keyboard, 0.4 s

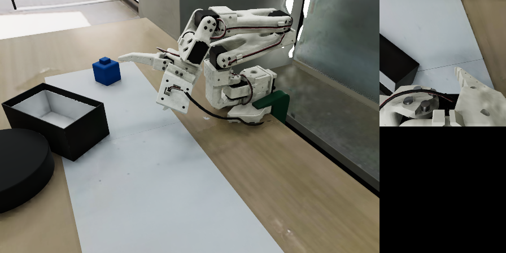R -59 284 476, -47 87 -15, 88 47 -7, 100. Camera 333, 0 58 81, 100 1 0

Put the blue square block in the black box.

> a31 r13 w38 k9 e33 l6 x22
